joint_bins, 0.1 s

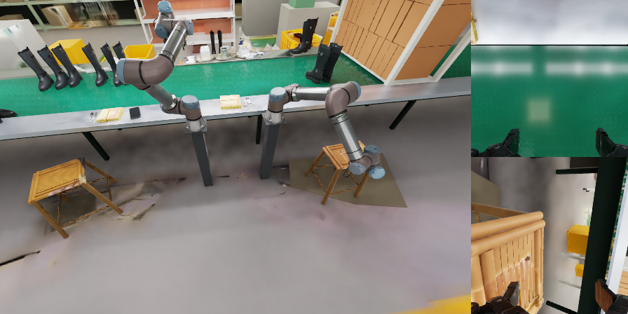R joints -62 -23 65 -75 -54 -78, -351 -825 -127, 88 -21 -43, 46 6 89, 88. L joints 72 -125 111 -102 -81 -15, 380 370 420, 47 1 -88, 0 100 2, 87. Camera -1172 142 906, 66 -8 -74, -13 -99 -2

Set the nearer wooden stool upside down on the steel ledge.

124 139 121 131 138 131 255 128 128 128 128 128 128 254
